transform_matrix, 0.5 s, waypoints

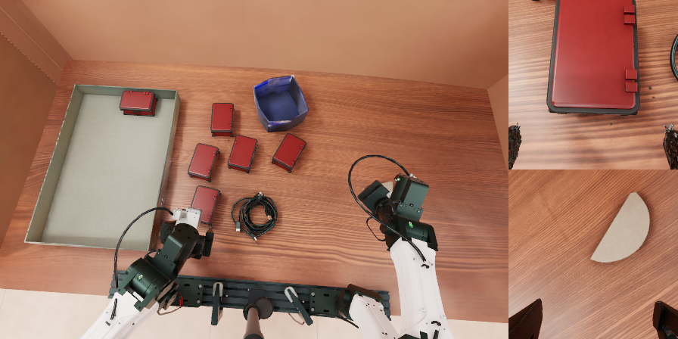R 288 -320 112, 51 -14 -85, -60 -76 -24, 72. L 174 188 70, 60 -10 -79, -16 -99 0, 91. Camera 74 20 893, 33 1 -94, 7 -100 1
right matrix: 0.611 -0.602 0.513 0.288 -0.634 -0.761 -0.138 -0.320 0.474 -0.241 -0.847 0.112; gripper: 0.072
left matrix: 0.781 -0.164 0.603 0.174 -0.132 -0.986 -0.098 0.188 0.611 -0.002 -0.792 0.070; gripper: 0.091

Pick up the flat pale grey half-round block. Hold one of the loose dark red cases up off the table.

right matrix: 0.530 -0.807 0.260 0.319 -0.831 -0.556 -0.031 -0.350 0.170 -0.200 -0.965 0.105; gripper: 0.071
left matrix: 0.765 -0.163 0.623 0.179 -0.120 -0.986 -0.111 0.185 0.633 0.010 -0.774 0.080
